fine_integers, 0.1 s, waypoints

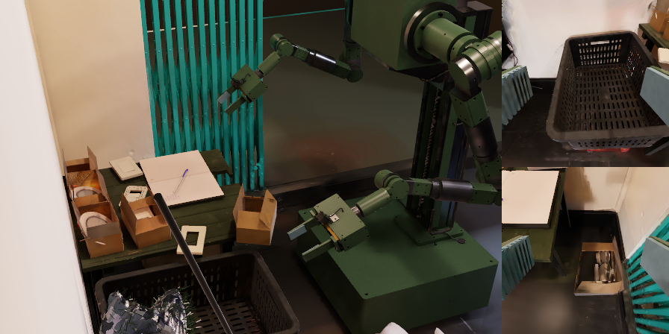R 479 -403 127, 78 -1 -62, -1 -100 1, 86. L 550 403 124, 93 1 -37, 0 -100 -3, 86. Base. Camera 1111 1572 1128, -30 -80 -52, -94 35 0
47861,-40275,12731,28226,-12,13560,8587,55005,40339,12410,-25843,264,-17518,8600,0,0,0

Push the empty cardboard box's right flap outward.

47870,-40264,12779,28217,-7,13576,8587,55009,40325,12322,-25837,253,-17545,8600,1401,415,0
